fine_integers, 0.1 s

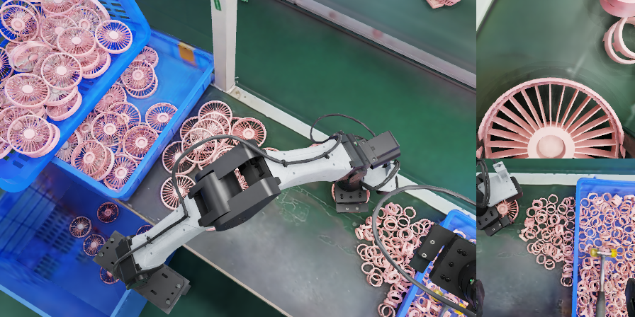R 276 -250 325, 49 -1 -87, 2 -100 2, 98. L 418 -107 16, 15 -28 -95, -87 -50 1, 89. Camera 49 -15 868, 32 20 -93, 53 -85 0
27572,-25045,32548,30266,379,7930,9820,41765,-10682,1559,25497,-14675,4120,8853

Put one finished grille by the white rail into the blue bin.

27666,-24943,31991,30291,488,7874,9344,41583,-10499,2572,25487,-14666,4123,8224
